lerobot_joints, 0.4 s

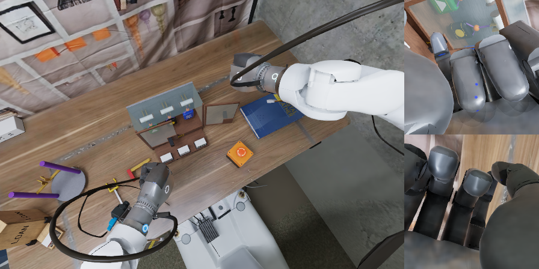R joints -6 -67 -38 -122 -55 30 61, 594 -279 305, 41 -65 -64, -84 -54 0, 0, tips -37 -155 231, -40 -161 231, -11 -127 172, 11 -127 167, 23 -134 139. L joints 41 50 19 -133 92 -53 -22, 506 117 194, 83 30 -47, 34 -94 1, 30, tips -72 145 220, -72 185 221, -32 148 128, -13 151 125, 2 166 111. Camera 351 12 776, 29 -16 -94, -47 -88 0
{"right_j1.pos": -6.1, "right_j2.pos": -67.2, "right_j3.pos": -38.2, "right_j4.pos": -121.9, "right_j5.pos": -54.5, "right_j6.pos": 30.2, "right_j7.pos": 60.8, "right_grip.pos": 0, "right_thumb_x.pos": -37.4, "right_thumb_y.pos": -155.4, "right_thumb_z.pos": 230.8, "right_index_x.pos": -39.7, "right_index_y.pos": -160.8, "right_index_z.pos": 230.6, "right_middle_x.pos": -10.8, "right_middle_y.pos": -127.3, "right_middle_z.pos": 172.5, "right_ring_x.pos": 10.7, "right_ring_y.pos": -126.8, "right_ring_z.pos": 166.8, "right_little_x.pos": 22.9, "right_little_y.pos": -134.0, "right_little_z.pos": 139.4, "left_j1.pos": 40.7, "left_j2.pos": 49.6, "left_j3.pos": 18.8, "left_j4.pos": -132.9, "left_j5.pos": 91.6, "left_j6.pos": -53.2, "left_j7.pos": -21.9, "left_grip.pos": 32, "left_thumb_x.pos": -71.7, "left_thumb_y.pos": 144.6, "left_thumb_z.pos": 219.8, "left_index_x.pos": -71.7, "left_index_y.pos": 184.8, "left_index_z.pos": 221.0, "left_middle_x.pos": -32.2, "left_middle_y.pos": 148.3, "left_middle_z.pos": 127.6, "left_ring_x.pos": -12.9, "left_ring_y.pos": 150.6, "left_ring_z.pos": 125.2, "left_little_x.pos": 1.7, "left_little_y.pos": 166.0, "left_little_z.pos": 111.4}

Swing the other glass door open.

{"right_j1.pos": -6.0, "right_j2.pos": -67.0, "right_j3.pos": -38.4, "right_j4.pos": -122.1, "right_j5.pos": -54.6, "right_j6.pos": 30.1, "right_j7.pos": 61.1, "right_grip.pos": 0, "right_thumb_x.pos": -37.4, "right_thumb_y.pos": -155.3, "right_thumb_z.pos": 230.9, "right_index_x.pos": -39.7, "right_index_y.pos": -161.0, "right_index_z.pos": 230.7, "right_middle_x.pos": -10.8, "right_middle_y.pos": -127.3, "right_middle_z.pos": 172.5, "right_ring_x.pos": 10.7, "right_ring_y.pos": -126.8, "right_ring_z.pos": 166.8, "right_little_x.pos": 22.9, "right_little_y.pos": -134.0, "right_little_z.pos": 139.4, "left_j1.pos": 38.8, "left_j2.pos": 45.2, "left_j3.pos": 28.3, "left_j4.pos": -129.7, "left_j5.pos": 105.2, "left_j6.pos": -50.4, "left_j7.pos": -16.2, "left_grip.pos": 34, "left_thumb_x.pos": -71.5, "left_thumb_y.pos": 144.9, "left_thumb_z.pos": 219.8, "left_index_x.pos": -71.5, "left_index_y.pos": 184.2, "left_index_z.pos": 220.9, "left_middle_x.pos": -32.2, "left_middle_y.pos": 148.3, "left_middle_z.pos": 127.6, "left_ring_x.pos": -12.9, "left_ring_y.pos": 150.6, "left_ring_z.pos": 125.2, "left_little_x.pos": 1.7, "left_little_y.pos": 166.0, "left_little_z.pos": 111.4}
